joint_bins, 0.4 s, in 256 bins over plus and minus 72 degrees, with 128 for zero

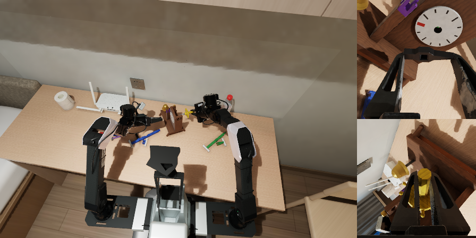R joints 21 124 -101 16 20 86, 499 -89 129, 49 57 -66, -64 -27 -72, 11. L joints -12 121 -60 -42 -54 -22, 439 97 125, 33 -92 -22, -59 -38 71, 50. Camera -130 -29 989, 56 2 -83, 5 -100 2

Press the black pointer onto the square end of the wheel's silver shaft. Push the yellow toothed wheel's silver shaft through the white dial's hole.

129 128 128 128 127 128 0 125 130 128 120 124 126 21
